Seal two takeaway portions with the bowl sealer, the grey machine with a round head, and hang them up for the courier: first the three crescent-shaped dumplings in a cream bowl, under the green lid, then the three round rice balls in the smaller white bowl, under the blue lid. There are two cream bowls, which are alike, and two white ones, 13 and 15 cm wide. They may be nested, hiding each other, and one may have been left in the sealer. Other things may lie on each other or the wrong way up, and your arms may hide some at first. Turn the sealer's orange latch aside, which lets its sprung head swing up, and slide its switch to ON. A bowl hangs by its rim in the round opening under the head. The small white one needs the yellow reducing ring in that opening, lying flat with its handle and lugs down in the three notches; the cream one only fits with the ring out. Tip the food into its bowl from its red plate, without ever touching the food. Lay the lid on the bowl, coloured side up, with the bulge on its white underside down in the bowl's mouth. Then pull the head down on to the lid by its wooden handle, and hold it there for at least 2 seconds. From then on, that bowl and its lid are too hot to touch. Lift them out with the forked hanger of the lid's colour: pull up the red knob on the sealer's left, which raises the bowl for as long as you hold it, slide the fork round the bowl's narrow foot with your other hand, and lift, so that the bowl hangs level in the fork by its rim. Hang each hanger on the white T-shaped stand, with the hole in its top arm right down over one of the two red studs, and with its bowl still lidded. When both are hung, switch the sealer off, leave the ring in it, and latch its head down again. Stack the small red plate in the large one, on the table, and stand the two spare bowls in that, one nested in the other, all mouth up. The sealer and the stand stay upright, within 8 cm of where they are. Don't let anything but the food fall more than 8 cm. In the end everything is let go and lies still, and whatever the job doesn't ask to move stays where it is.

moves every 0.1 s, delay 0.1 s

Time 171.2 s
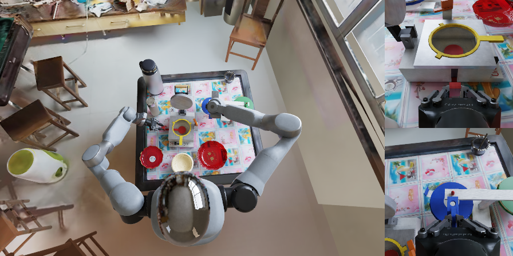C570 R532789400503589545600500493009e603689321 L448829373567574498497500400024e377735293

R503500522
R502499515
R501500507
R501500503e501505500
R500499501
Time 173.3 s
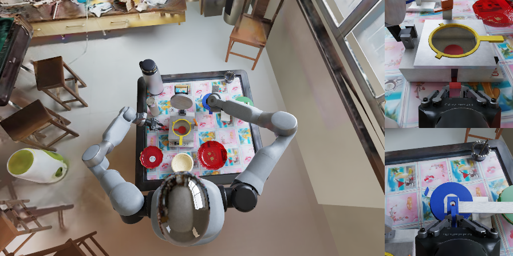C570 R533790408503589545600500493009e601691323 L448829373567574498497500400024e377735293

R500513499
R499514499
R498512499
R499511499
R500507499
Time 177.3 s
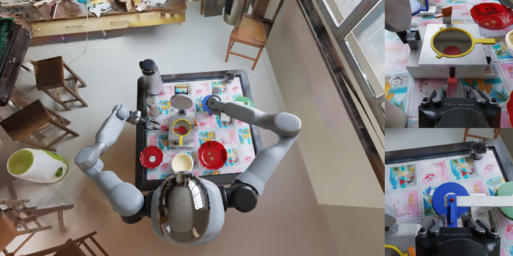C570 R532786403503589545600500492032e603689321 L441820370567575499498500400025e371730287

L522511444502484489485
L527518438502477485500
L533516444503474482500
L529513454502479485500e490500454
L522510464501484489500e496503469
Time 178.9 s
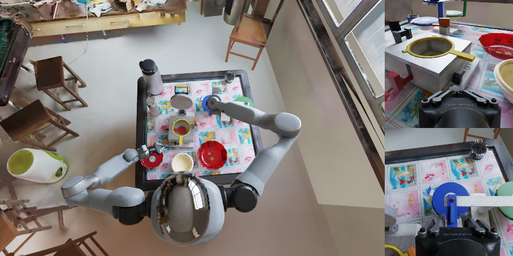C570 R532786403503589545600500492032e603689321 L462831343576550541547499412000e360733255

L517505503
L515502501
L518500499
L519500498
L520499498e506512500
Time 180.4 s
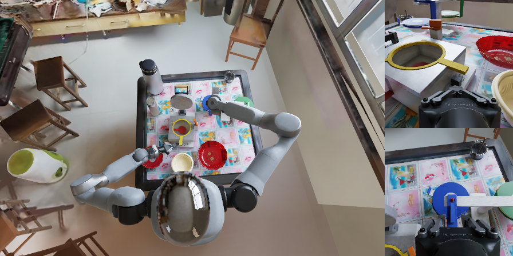C570 R532786403503589545600500492032e603689321 L474832344576550541547499412000e364740257

L476487489
L483488491
L490493493
L493496496
L498498498
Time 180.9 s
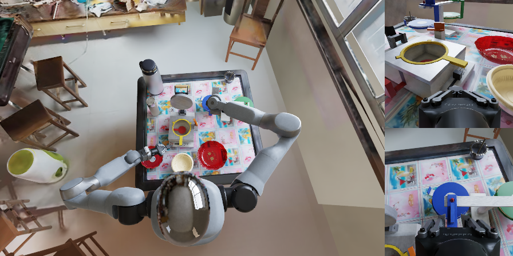C570 R532786403503589545600500492032e603689321 L465827340576551541548499412000e359732253

hold
hold
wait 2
L500486502501501500540
L500473505501501501540
L504461525507504505540
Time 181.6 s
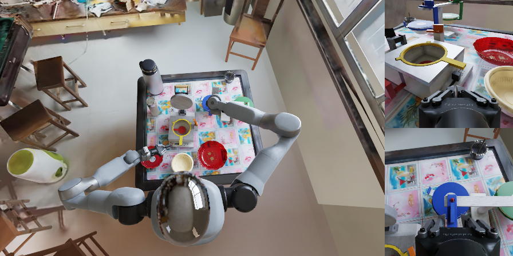C570 R532786403503589545600500492032e603689321 L464824339576551540547499412016e359730253

L510455542512507508526
L511452552515507509513
L511454552515507509506
L511455551514507509500e509513521
L510454553515507509500e512515525
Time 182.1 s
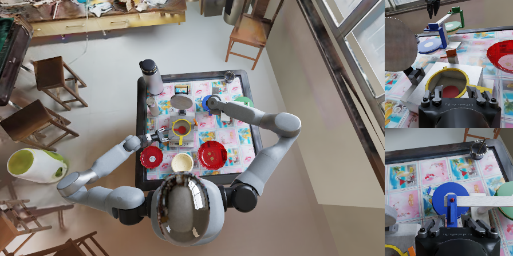C570 R532786403503589545600500492032e603689321 L468803360573554542535524409051e360729260

L508455554515506509500
L507457554514506510500
L508456553514507510500
L507456554514506510500
L506457554514506510500e520502538
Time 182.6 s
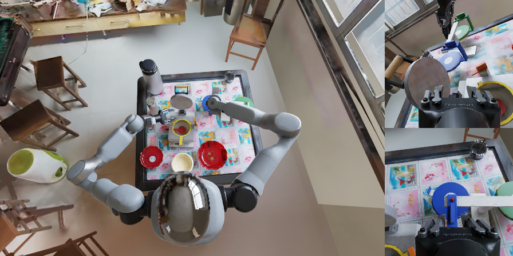C570 R532786403503589545600500492032e603689321 L473781386569555547516552416051e366733276

L507458553514506509500e522500539
L506460556513505508500
L504464559511505508500
L506484554506503505500
L506502550
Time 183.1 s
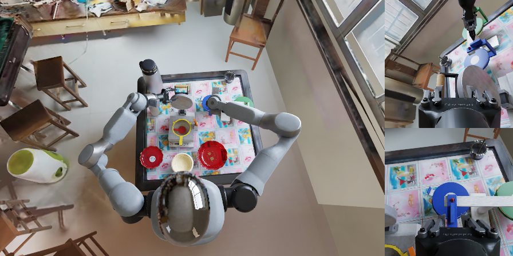C570 R532786403503589545600500492032e603689321 L478761412567554551498570429051e378731295

L509517534e528509522
L512517523e524511516
L511512513
L507510509
L502505505
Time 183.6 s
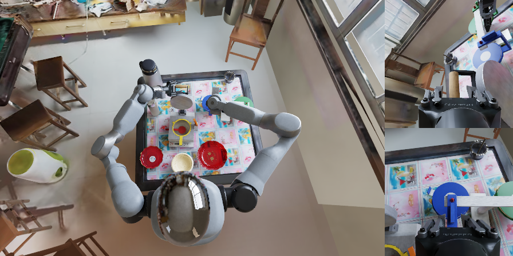C570 R532786403503589545600500492032e603689321 L484766425566555551497570429051e389733305

L501502502
hold
hold
hold
L500501501500499500460
L500501501500499500460
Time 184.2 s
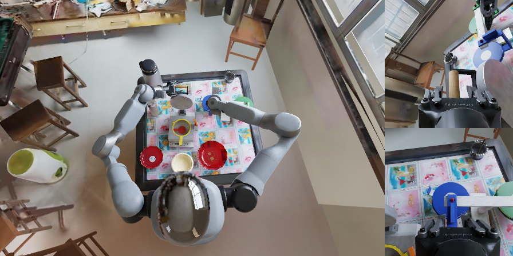C570 R532786403503589545600500492032e603689321 L484767426566555552497570429047e390733306

L501500500500500500460
L501500499500500500477
L501501499500500500479
L501501499500501500479
L501500499500501500479
hold
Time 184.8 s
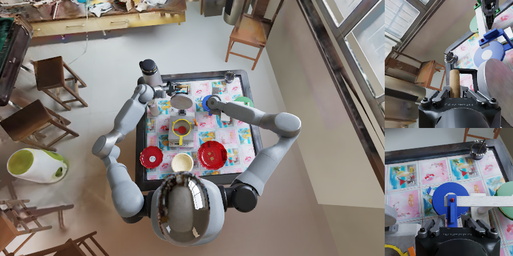C570 R532786403503589545600500492032e603689321 L484767426566554552498570429022e390733306

hold
hold
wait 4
R491502488501495500500 L501496486496500500490
R481505477503490500500 L500491473493500500490
R468510460504483501500 L500488454490500500490
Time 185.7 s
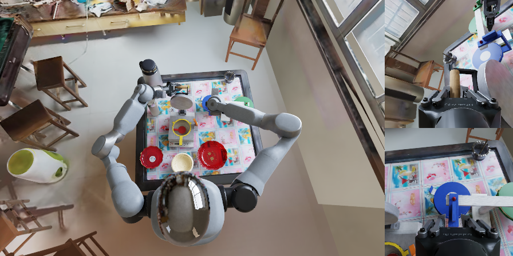C570 R530786400501588547600500496032e604690320 L484766423566556550498568427022e388733305

R461513449505479501500 L499489442488500500490
R460522444504478501500 L499495436487500500490
R461529445504479501500 L499500435487501501490
R471532456503484501500 L499509435486501501490e485508478
R478532465501488501500 L499514436486501501490e487511477
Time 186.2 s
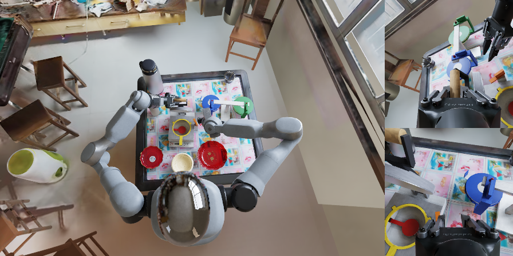C570 R512794379483583553595501530032e606693319 L483764395565566537498550413022e378731296

R487521480501493500500 L499522439486500500490
R493513487500496500500e491496508 L499528440486500500490
R496505495e491490507 L499535443486500501490
R499501499 L499541446486501501490
L500547451485501501490
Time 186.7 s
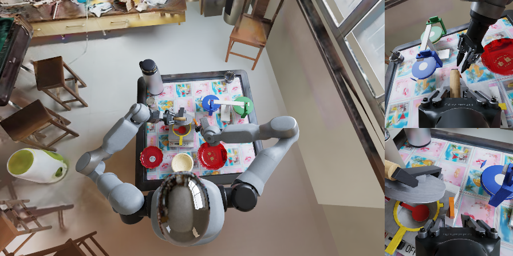C570 R507801371477582552592501539032e604695321 L482776367565573520498529404022e373735285

L500553454484500501490
L500556462485500501490
Re495494504 L500558469486500501490
Re494493504 L500546480489500500490
L500533488492500500490
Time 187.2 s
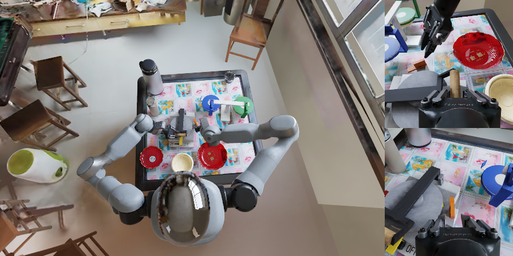C570 R507801371477582552592501539032e603693321 L481801348564577502497505400022e372740280

L501520494495500500490
L501514496497500500490
L501508498
L501504499
hold
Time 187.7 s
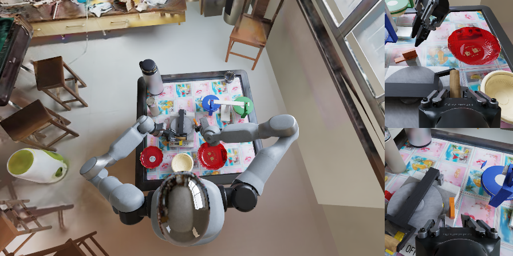C570 R507801371477582552592501539032e602692322 L481809346564577497497498400022e374743280

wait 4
R497509506
R494517511
R495521513
R496520512
R498515509e486500510
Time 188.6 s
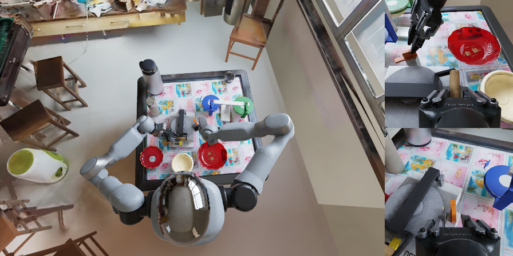C570 R505807375477582552592501539032e599695324 L481809346564577496497498400022e374743280

R498511506e487496508
R500505503
R501501502
R501500500
hold
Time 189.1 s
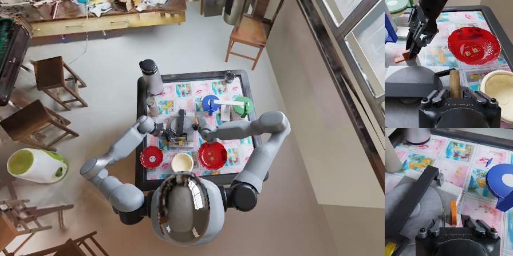C570 R504810377477582552592501539032e595695327 L481809346564577496497498400022e374743280

R500501500500500499467
R500501500500500499467
R500500500500500500477
R499500499500500500492
R499500499500500500491
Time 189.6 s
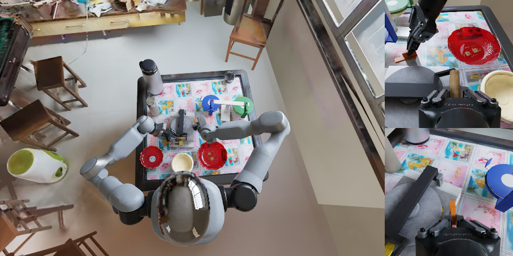C570 R504810377478582552592500539009e595694327 L481809346564577496497498400022e374743280

R499500499500500500491
R499500499500494500492
R499500499500488500491
R499500499499479500491
R499500499499473500491
R499500499500470501491
R499500499500469501491
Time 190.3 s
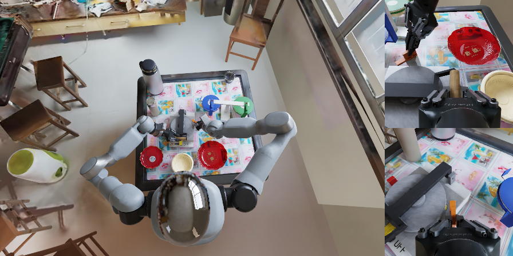C570 R504811377462582542574500567009e599690324 L481809346564577496497498400022e374743280

R499500499500469500491
R499500500499470500491
R499500500499470500491
R500500500500470500492
R500500500500476500492
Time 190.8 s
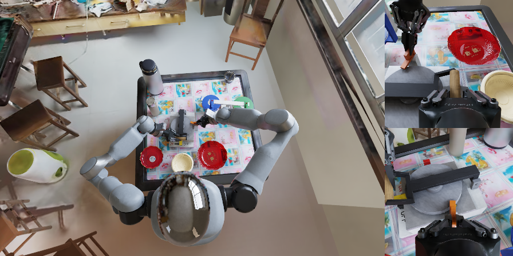C570 R503811375445582515527501596009e597685325 L481809346564577496497498400022e374743280

R499500501500481500492
R499500501500489500492
R499500501500494500492e498505502
Re501504500
hold
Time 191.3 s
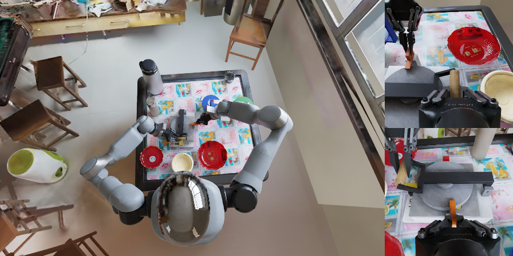C570 R503811374443582501502501600009e592685328 L481809346564577496497498400022e374743280

hold
hold
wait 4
R499500501500501500527 L501501500500499500524
R499499501500501500527 L501500500500499500524
R499499500500500500522 L500500499500500500521
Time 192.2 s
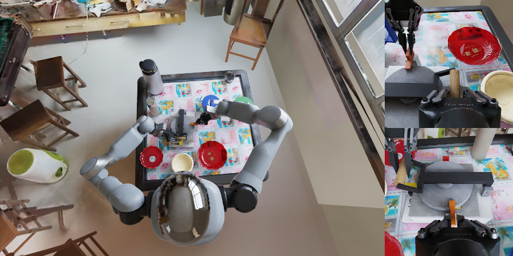C570 R503810375443582501502501600019e592685328 L482809345564577497497498400030e374743280

R500499500500500500507 L498498501500500500508
R506491500 L491491502
R512483500 L485483503
R516480501 L481479505
R516481500 L483479504
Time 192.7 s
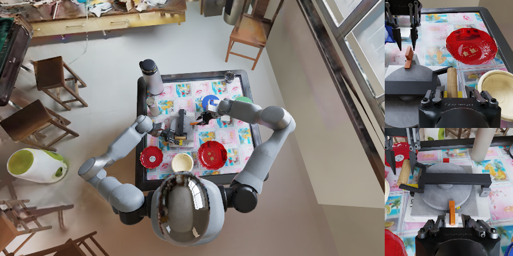C570 R505806374443582501502501600034e594683326 L479806345564576495496497400045e372741279

R511487499 L487486503
R507492500 L492490504
R504497499 L496495502
R503499500 L497496503e497493501
R502501499 L497498503e497494501
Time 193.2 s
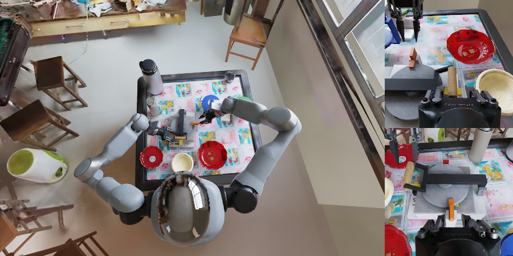C570 R509801375443582501502500600034e597679323 L475801345565576496496497400045e370738278

R502501499 L497499503
L497499502
L497499503
L498499502
L498499502
L498499502
L498499502
L498499502
L498499502
L498499502
hold
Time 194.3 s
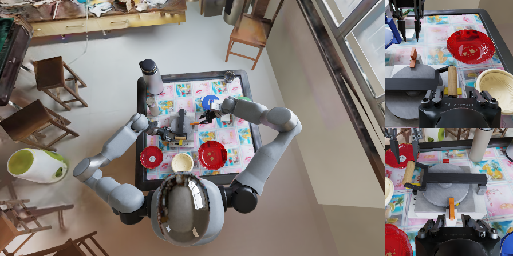C570 R509801374443582501502500600034e597679323 L474801345564576496497498400045e369737277

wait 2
L488499492504502503479
L477498483508504506479
L465505471512507509485
L459512462514509510500
L455520457514509511500
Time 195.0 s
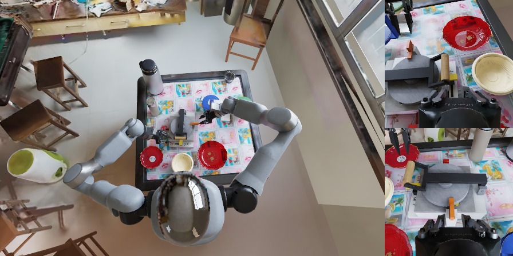C570 R509801374443582501502500600034e597679323 L462802339556583504491511401025e362729268

L457523457514510510500
L458524456513510510500
L457524457513509511500
L458524456513509510500
L458525456513509510500
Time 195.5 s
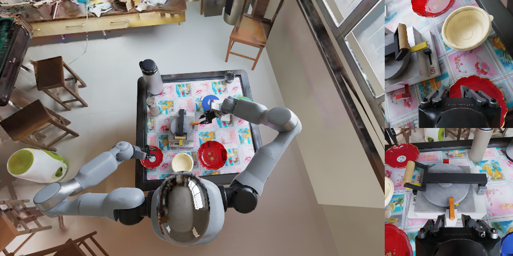C570 R509801374443582501502500600034e597679323 L437813322540589521471534410025e353705245

L457526456512509510500
L458525455512509510500
L465521462509506508500
L472517469506504506500e503478507
L483510483504503504500e502488509
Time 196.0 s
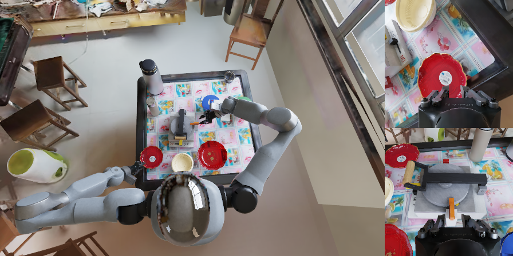C570 R509801374443582501502500600034e597679323 L417824304529588537453547425025e354684236

L488508489502502503500
L496503497
L497503497
L498501498
L499501499
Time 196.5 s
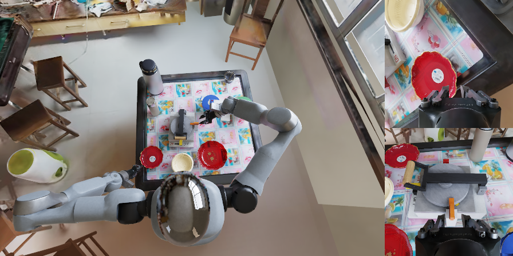C570 R509801374443582501502500600034e597679323 L413826301527588539450548428025e354682239

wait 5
L501510503
L503520506
L504522508
L502520509
L502515507
L501510505
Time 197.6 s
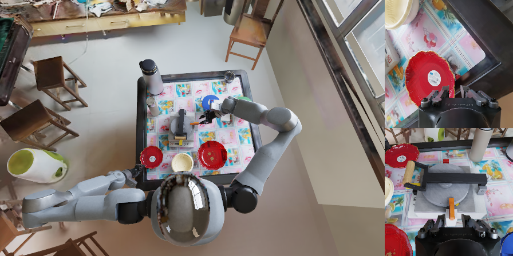C570 R509801374443582501502500600034e597679323 L415835304528588539450547428025e353692240

L500504503
L500501502
hold
hold
L500500501499500500475
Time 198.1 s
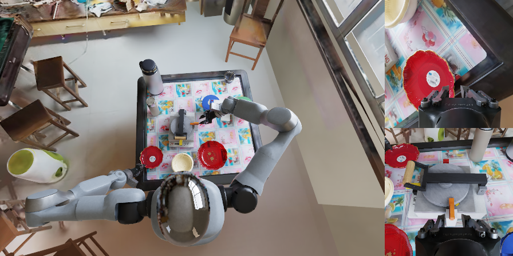C570 R509801374443582501502500600034e597679323 L415837304527588539450547428025e353694240

L500500501499500500475
L501499502500500500484
hold
hold
hold
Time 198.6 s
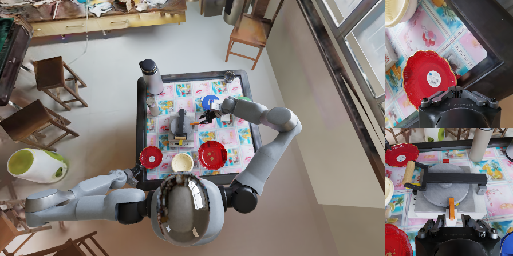C570 R509801374443582501502500600034e597679323 L415837305527588538450547427002e353694240

L501487500
L502475500
L520463503501505500499
L540459505501510499499
L556460507501513498499
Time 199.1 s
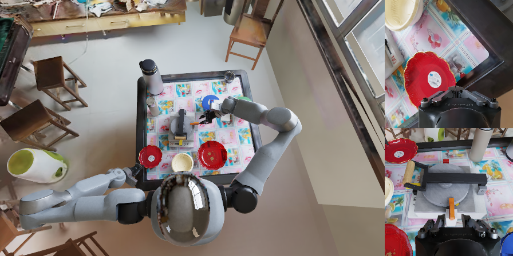C570 R509801374443582501502500600034e597679323 L418827305527589537446546429002e353689239

L558465508500515499499
L565475509500517498499
L567483510501519498499
L567490509501519498499
L566492511501519499499
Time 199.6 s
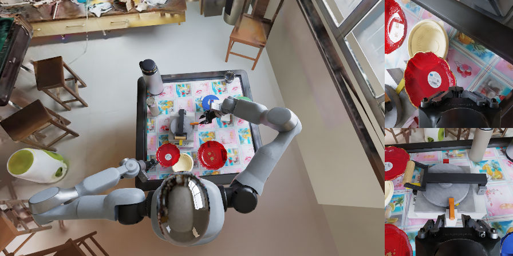C570 R509801374443582501502500600034e597679323 L448816308537589526428545447002e354705243

L565493511501519499499e522586524
L563494512501519499499e531583528
L561498512501518499499
L561501515501518499499
L560507516500518499499
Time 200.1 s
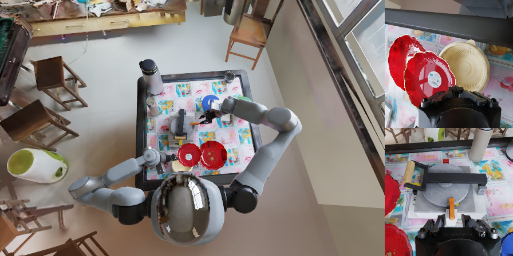C570 R509801374443582501502500600034e597679323 L481813313544589513415546475002e367743258

L559510518500517500499
L555515520500516500499
L554517521500515500499
L541516518499512501499
L532513514499509501499
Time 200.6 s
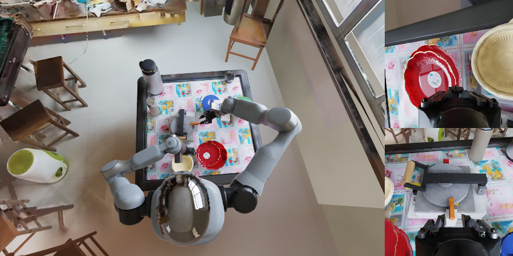C570 R509801374443582501502500600034e597679323 L511818321547588500412547501002e391760281

L517509509500505501499
L509505505e504490518
L503502502e497488513
L499501502
L499502499
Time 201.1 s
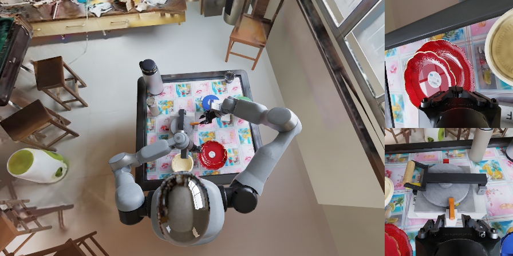C570 R509801374443582501502500600034e597679323 L518821324546589497412547507002e399760290

hold
hold
L499511498
L498521496
L498525494
L499522496
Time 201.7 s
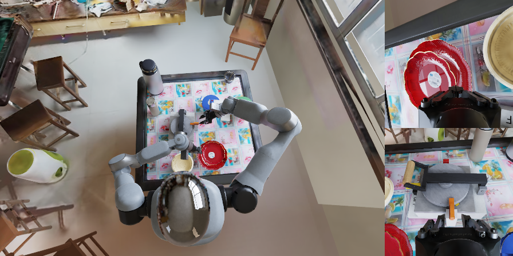C570 R509801374443582501502500600034e597679323 L518826323547588497412547507002e398760289

L499515498e499498501
L500510498e499497504
L500504500
L499501502
hold
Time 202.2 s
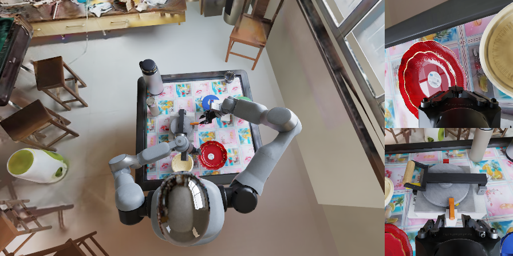C570 R509801374443582501502500600034e597679323 L518832323546589496412547507002e398761289

hold
L500500500500500500514
L500500500500500500512
L500499500500500500509
hold
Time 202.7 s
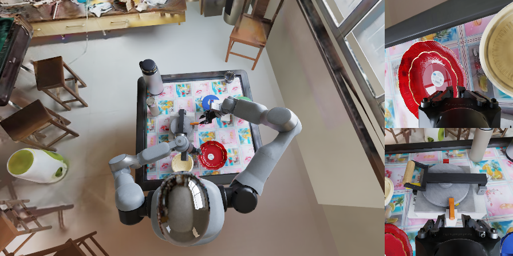C570 R509801374443582501502500600034e597679323 L517832323546589497412546507011e398760289

L495490501
L490481501e488487506
L489476503e486485506
L490477501
L493485499
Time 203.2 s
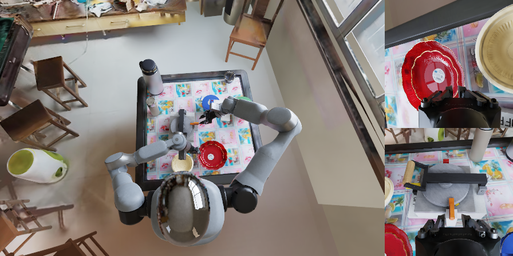C570 R509801374443582501502500600034e597679323 L514825323546589496412546506012e394757290

L496490501
L499495500
L500497500
hold
hold
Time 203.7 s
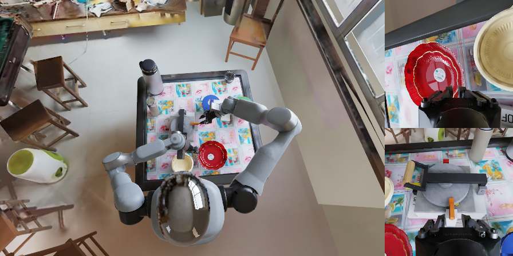C570 R509801374443582501502501600034e597679323 L512822323546589496412546507012e391755290

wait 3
L487495494500498500523
L475491489500495500523
L458488480500492500518
L451484473500491499506
L445487470500490499500
